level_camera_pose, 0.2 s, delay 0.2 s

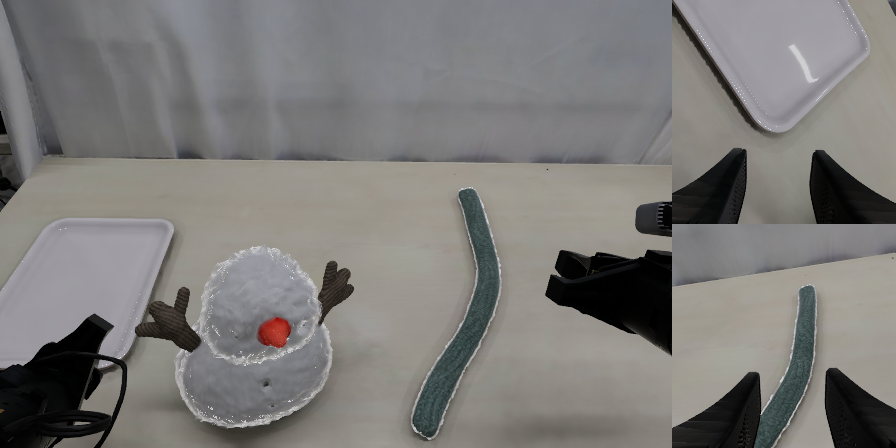R 264 327 320, -13 42 90, 99 16 7, 33. L -241 408 232, -15 65 74, 56 -56 61, 34. Camera 498, 2 66 75, 100 -3 0
R566582330487542590599516507033 L440602308485565574556444561034

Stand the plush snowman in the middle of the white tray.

R567582330489543590598518504034 L450597305503558581576446535034
